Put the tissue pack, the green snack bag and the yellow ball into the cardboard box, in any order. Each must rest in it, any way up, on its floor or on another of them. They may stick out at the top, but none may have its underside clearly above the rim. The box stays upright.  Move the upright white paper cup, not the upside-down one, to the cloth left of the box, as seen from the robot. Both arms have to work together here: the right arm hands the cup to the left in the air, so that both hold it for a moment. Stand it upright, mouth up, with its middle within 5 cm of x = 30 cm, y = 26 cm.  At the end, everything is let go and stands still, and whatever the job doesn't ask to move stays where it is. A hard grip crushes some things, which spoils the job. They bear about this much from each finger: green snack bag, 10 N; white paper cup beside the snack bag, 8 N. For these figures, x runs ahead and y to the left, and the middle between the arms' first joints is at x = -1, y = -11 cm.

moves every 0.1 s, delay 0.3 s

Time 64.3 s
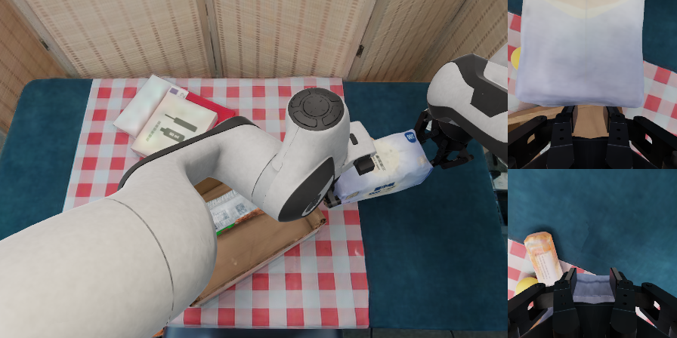C566 R595671333485598490546498411040e574561234 L538669314520598505533498406032e453559230

R451499486501497500500 L472494483504495496500
R450499486502497500500 L470494482505495496500
R445500485502497501500 L466494480505495496500
R453500487502497501500 L474494485505496496500
R451500486502497501500 L471494484505495496500
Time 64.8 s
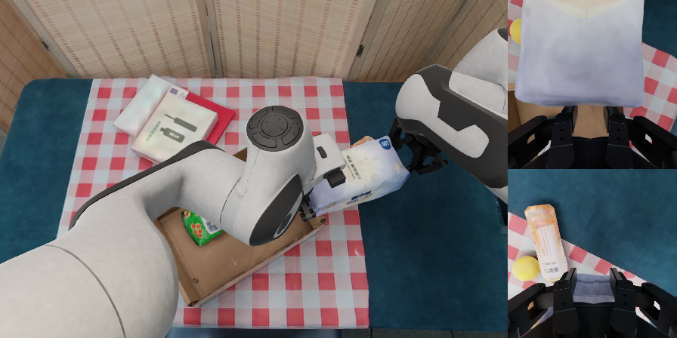C566 R580671329486598490551498414040e569557230 L524669306521598506538497408032e448554219

R449499486502497501500 L469494484505495496500
R444500485501497501500 L464494483505495496500
R452500488 L471494487505495497500
R450499487502497501500 L469494487506495497500
R449499486502497501500 L467494486506495497500
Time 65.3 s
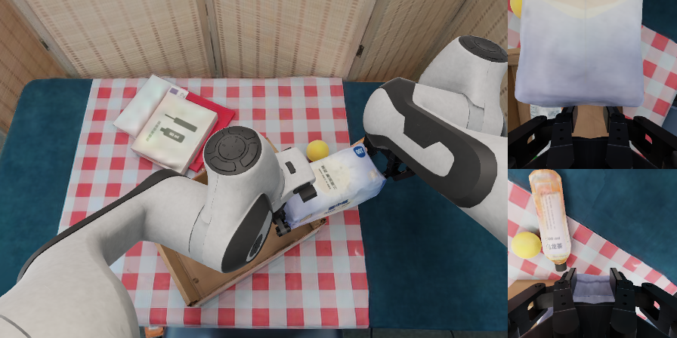C566 R566671325486598489555498416040e565555226 L511669299521598506542497409032e444551208

R444500485502497501500 L462495484505494497500
R453500487501497501500 L470495488505495497500
R451500487501497501500 L469495487505495497500
R450500486501497501500 L468494486505495497500
R445500484501496501500 L464495484505494498500
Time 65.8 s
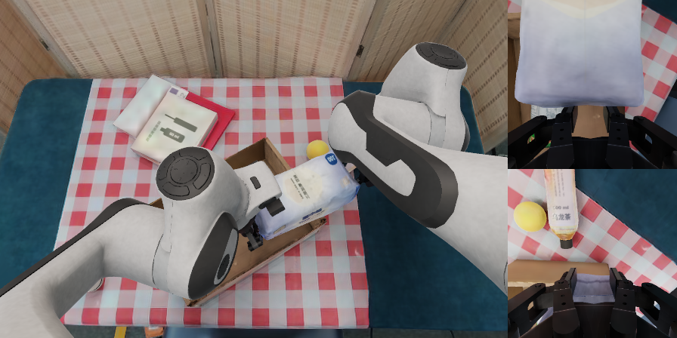C566 R551671322487598488559498419040e561554223 L498668293521598508547497412032e440550196

R453500486502497501500 L471495488505495498500
R451500485501497501500 L470495486504495498500
R449501484501497501500 L469495485504495497500
R444502483501496501500 L464496484504494497500
R452502485501497501500 L471495487504495497500
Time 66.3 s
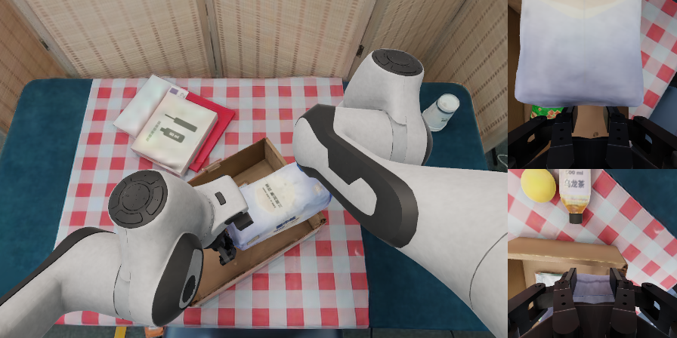C566 R539671319487598488562498422040e558554221 L487669288520597510551498414032e437551186

R456514486501497501500 L475507487504495497500
R461525486501497502500 L480518488503495497500
R463535487501497502500 L481528488503495498500
R469545490501497502500 L488537492504495498500
R476550494500497502500 L495544496504495498500
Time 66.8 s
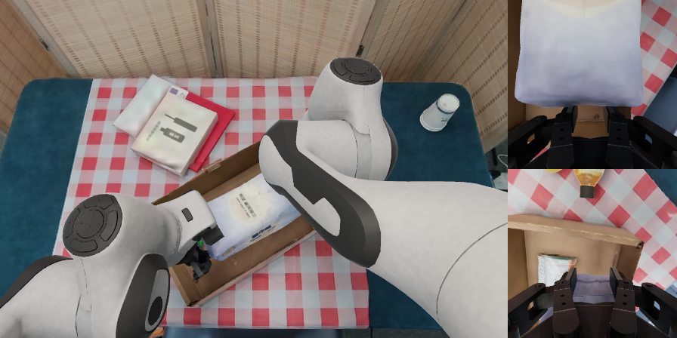C566 R525673315489599488566498425040e555554221 L475671281520597511555498416032e434552178

R483554497 L501548499504496498500
R487543499 L504538503503497499500
R487544501501497500500 L504540504502497499500
R488544502502497500500 L504541506502497500500
R487542502 L503539507502498500500
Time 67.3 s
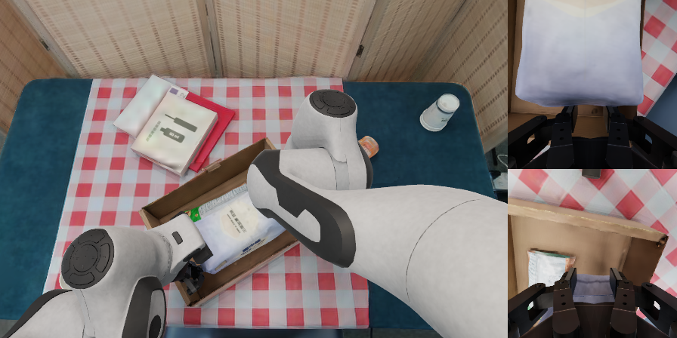C566 R521688312487598487567499426040e556556228 L471685277521597513558499418032e434551185

R487540501 L501537508
R488536502 L501533510
R488532503 L501529512502499502500
R489524504 L501521512503499502500
R494516506502502499500 L496513510501500504500
